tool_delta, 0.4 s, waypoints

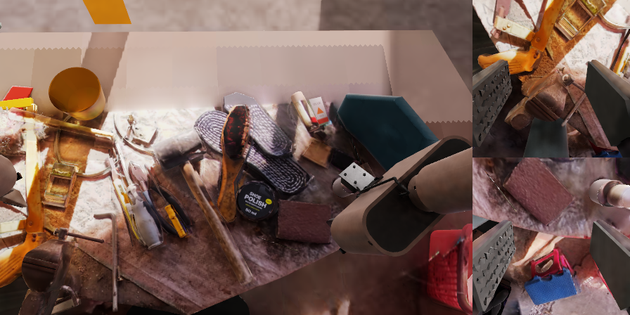R 204 490 54, 0 100 0, 78 1 63, 55. L -295 475 52, -5 100 0, 84 4 54, 55. Camera 651, 6 96 27, 100 -7 0

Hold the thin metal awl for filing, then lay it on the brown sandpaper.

R502471522499500482493 L457542514501499507493
